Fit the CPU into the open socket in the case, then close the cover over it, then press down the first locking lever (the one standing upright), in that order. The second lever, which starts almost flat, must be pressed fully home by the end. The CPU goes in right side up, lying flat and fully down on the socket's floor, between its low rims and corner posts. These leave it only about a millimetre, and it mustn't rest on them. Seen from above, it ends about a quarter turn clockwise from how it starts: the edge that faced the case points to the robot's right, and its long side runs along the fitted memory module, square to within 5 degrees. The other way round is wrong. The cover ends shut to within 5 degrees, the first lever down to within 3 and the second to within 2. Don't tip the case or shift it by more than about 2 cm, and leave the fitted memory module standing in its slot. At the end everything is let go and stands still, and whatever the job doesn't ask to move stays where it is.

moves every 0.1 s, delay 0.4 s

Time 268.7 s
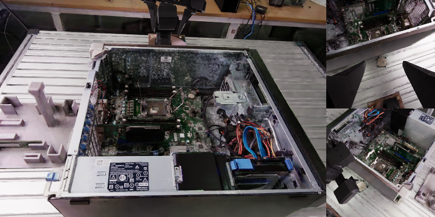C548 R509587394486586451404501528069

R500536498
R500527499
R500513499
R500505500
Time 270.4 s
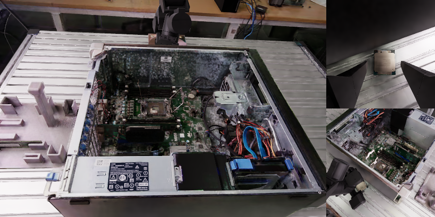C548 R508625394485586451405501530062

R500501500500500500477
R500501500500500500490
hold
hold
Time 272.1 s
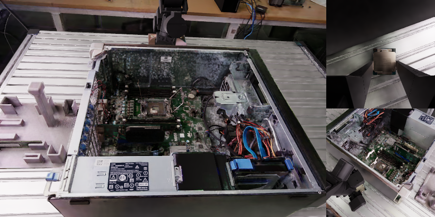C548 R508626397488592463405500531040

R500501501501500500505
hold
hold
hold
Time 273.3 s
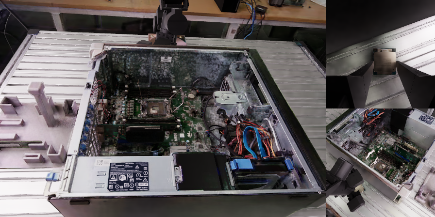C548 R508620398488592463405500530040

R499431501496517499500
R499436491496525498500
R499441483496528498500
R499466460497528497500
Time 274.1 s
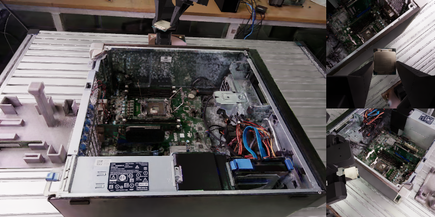C548 R507573393476591466424504565040

R499512434499526498500
R499528452503527500500
R500541469508527501500
R499552487511524502500
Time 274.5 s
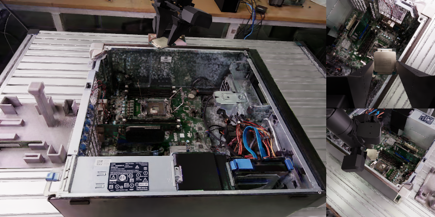C548 R507576366470592474451509587040

R500555496511520502500
R500553502507511501500
R500550503502504500500
R499539503
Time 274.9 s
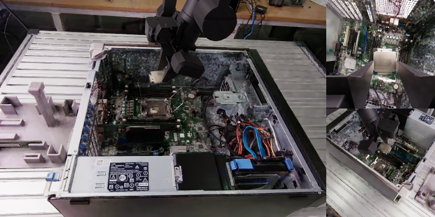C548 R506589353463593492482501598040

R500529502
R500513501
R500504499
R500498499
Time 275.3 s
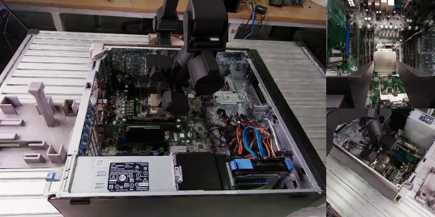C548 R506612354462592504496493600040

R501498499
hold
hold
hold
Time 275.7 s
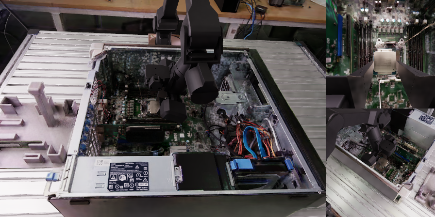C548 R506615354462592505496493600040

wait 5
R498504504
R497507509
R497509511
R499509509
R500507506
R500506505
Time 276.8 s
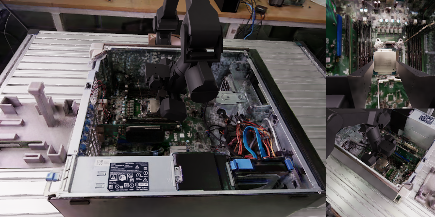C548 R505616356462592505496493600039

R500503502
hold
hold
hold
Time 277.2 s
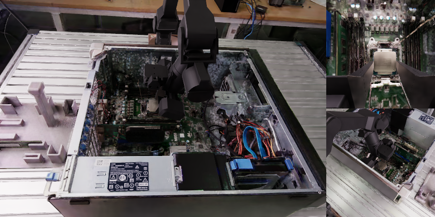C548 R505618358462592505496493600039

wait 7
R501501500
R501502499
R500502499
R500502499
hold
R500502500
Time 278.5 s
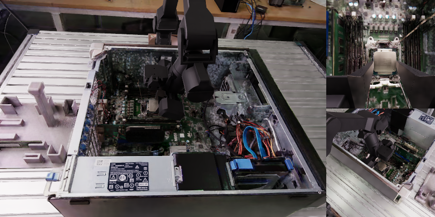C548 R505619359462592504496493600039

R499502500
R499502501
hold
R500500500
hold
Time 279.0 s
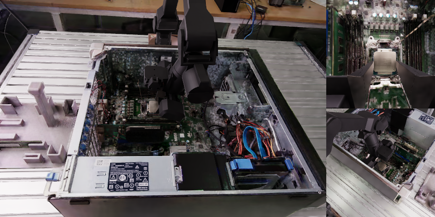C548 R505620359462592505496493600039

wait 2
R500500499500500500514
R500500499500500500513
R500500499500500500509
R500500500500500500500
R500500500
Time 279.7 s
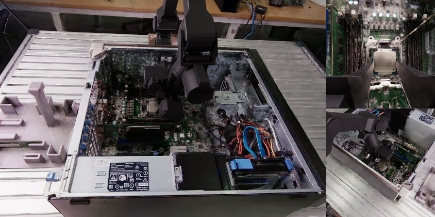C548 R505620359462592505496493600042

R499499500
R500498500
hold
hold
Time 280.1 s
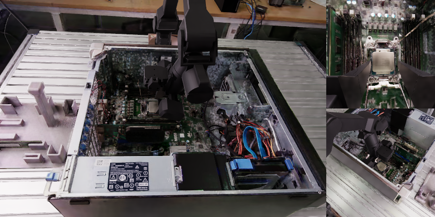C548 R505620359462592506496492600050

R500495499
R500492499
R499484491498496496500
R499479483498492492500
R500477483500483487496
R502477486501477485500
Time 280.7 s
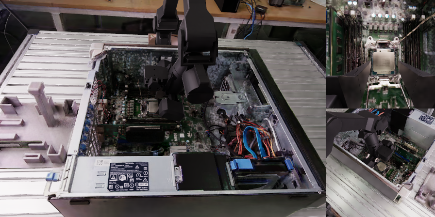C548 R505619359462592506496492600050

R507480494502472487494
R511483498502471489500
R513485502503470491500
R513485502504470492500
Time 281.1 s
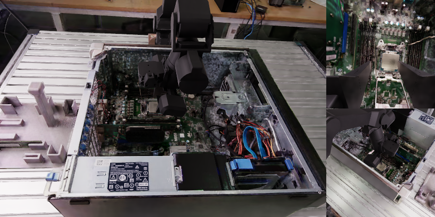C548 R505611353476597500475494597043

R513486504503470493495
R515489505503470494495
R517493507502470496500
R517495507501469498500
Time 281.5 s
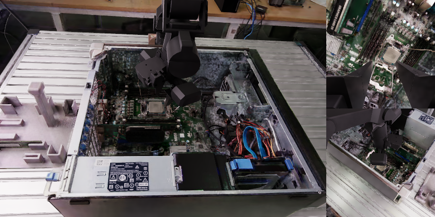C548 R509605353490599497442496582043

R517498509501469499496
R518499510500469499500
R516504510500470499494
R515509508500472499500
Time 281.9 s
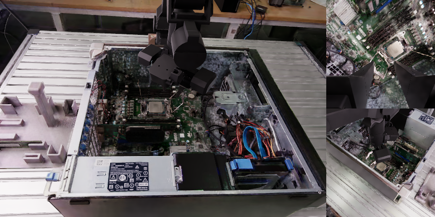C548 R516601355499600499411499546037

R509515505500481499500
R503518503500490500500
R497513501500497500494
R494505500500498500494
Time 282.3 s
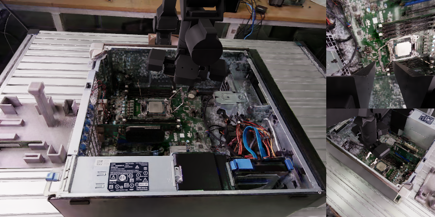C548 R522603359500600499400500506031

R487498499
R482495498
R478494499
R478494498
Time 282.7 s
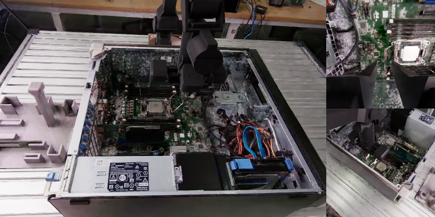C548 R523608360501600500400501497024

R478499499
R479503498
R480509499
R481512499
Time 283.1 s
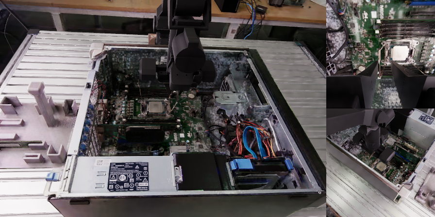C548 R514606359501600500400501497024

R483515499
R484516499
R486517499
R488517499
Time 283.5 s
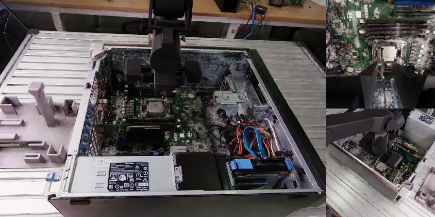C548 R507608359501600500400501497024

R491513499
R492509499
R497499501500500500523
R501491503500500500523
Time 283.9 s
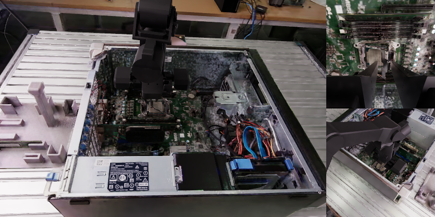C548 R500616359501600500400501497024

R503481508500500500535
R502476510499500500521
R501478514499500500514
R500483519
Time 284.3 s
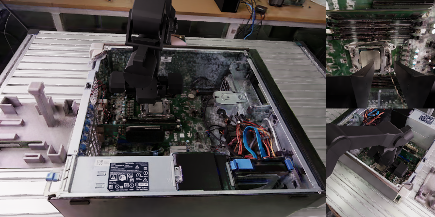C548 R498617359501600500400501496049

R500490518
R499495515
R500498508
R500499502
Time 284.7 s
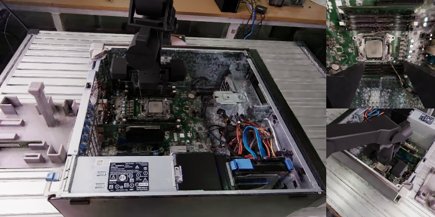C548 R499609364501600499400501497073

hold
hold
hold
hold
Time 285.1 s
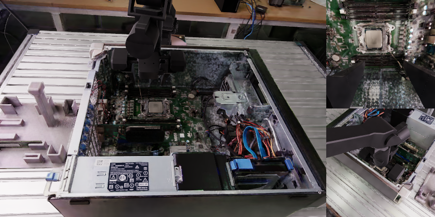C548 R498607368501600500400501497073

R510498500
R517496501
R523498501500500500494
R523503502501500500494
R522508501500500500495
R521511501
R516514500500500500493
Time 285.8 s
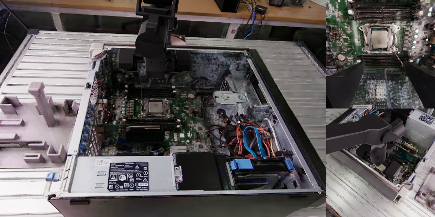C548 R504606368501600499400501496068

R513515500
R509515500
R508515501
R506515501
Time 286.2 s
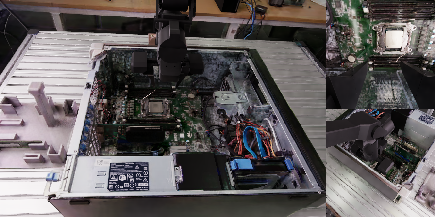C548 R512610369501600499400501496060

R505515501
R504512501
R502511501
R501508501
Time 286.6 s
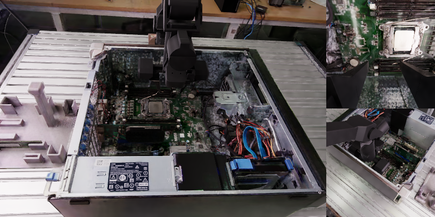C548 R515615369501600499400501496058

R501507500
R500505501
R499503501
hold
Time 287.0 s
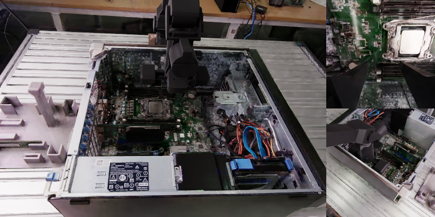C548 R516619369501600499400501496058

hold
hold
hold
hold
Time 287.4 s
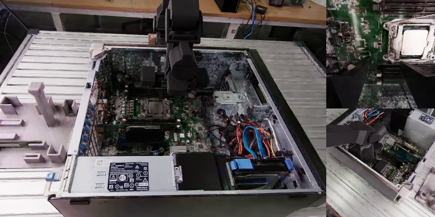C548 R516620369502600499400501496058

hold
R500495500500501500496
R500489500
R493486490500500500484
R486485480500500500488
R480490470500500500477
R476496466500500500488
R474499465500499500477
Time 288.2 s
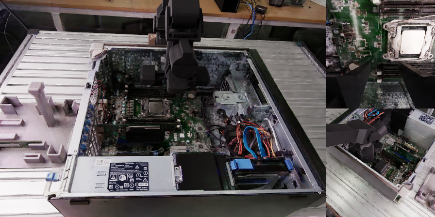C548 R515617368501600500400501497046

R474498465500499500493
R480504473500500500487
R487511481
R495512491
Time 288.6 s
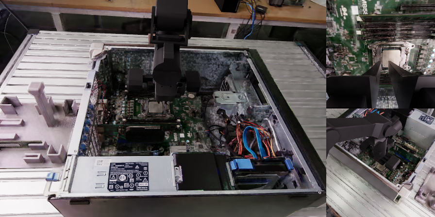C548 R506615355501600500400501497013

R498509497
R500506499
R500506500
R500505499
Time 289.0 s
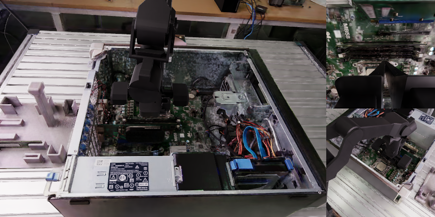C548 R500619347502600500400502497000

R501505501
R501503500
hold
hold
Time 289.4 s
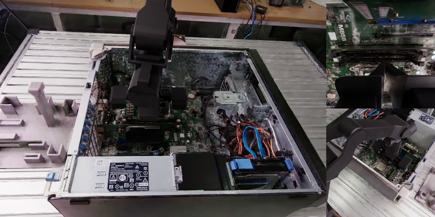C548 R500621347502600500400502497000

hold
R500493500500500500514
R500485500500500500508
R505473505499500500524
R509464509498500500513
R514462515497499500532
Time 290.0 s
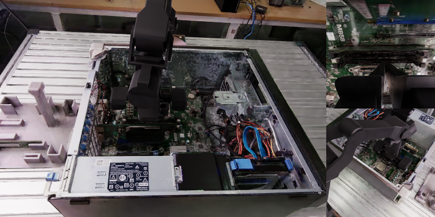C548 R500621347501600500400501497001

R517464518497500500518
R519465520496500500530
R518465520496500500518
R518466521497500500531
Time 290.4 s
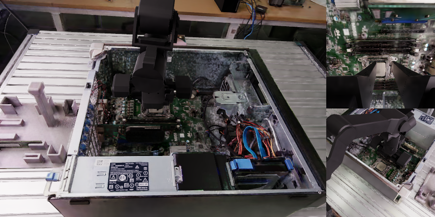C548 R502610350501600499400501497031

R518466520497500499518
R511479512498500499510
R504491503
R499499500
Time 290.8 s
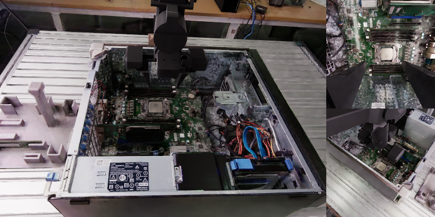C548 R509596357501600493400501496072

hold
hold
hold
hold
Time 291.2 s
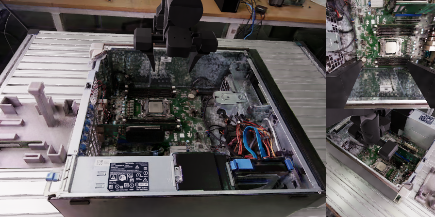C548 R513589361502600491400502496085

hold
hold
hold
hold
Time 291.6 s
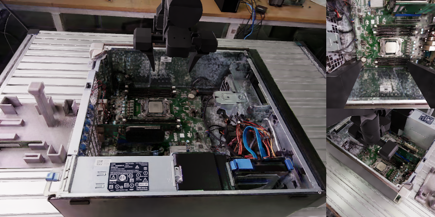C548 R513589361502600491400502497085

hold
hold
hold
hold
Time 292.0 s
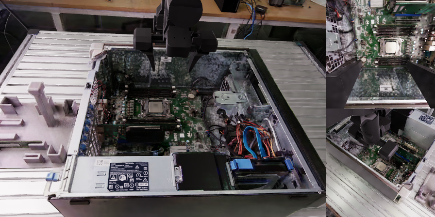C548 R513589361502600491400502497085

hold
hold
hold
hold
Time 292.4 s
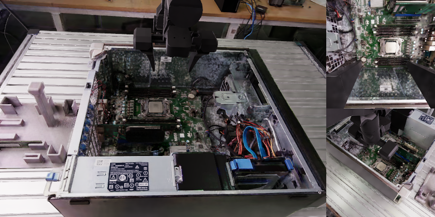C548 R513589361502600491400502497085

done
